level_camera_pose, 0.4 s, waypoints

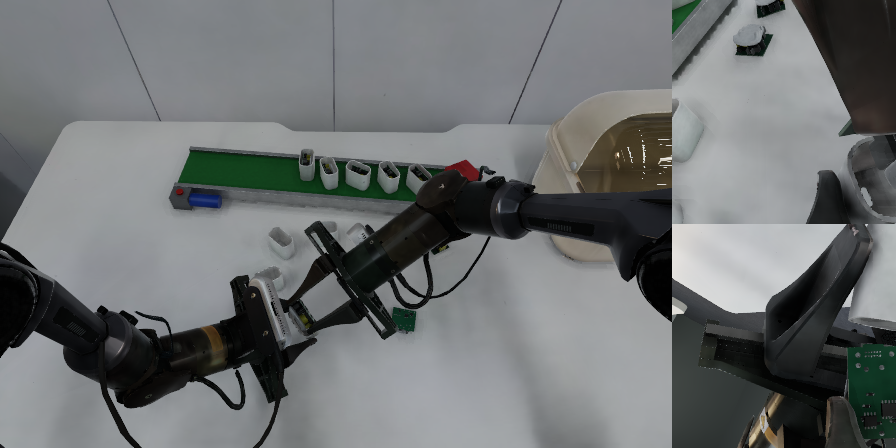R -36 518 231, -77 53 -35, 59 40 -70, 37. L -52 587 241, 71 54 46, 37 27 -89, 48. Camera 677, 0 82 58, 100 0 0
R491629308423553465559540430037 L487647310571554546537527411048

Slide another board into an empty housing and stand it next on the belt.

R491630307422552464559540430000 L488646310572552545537527411003
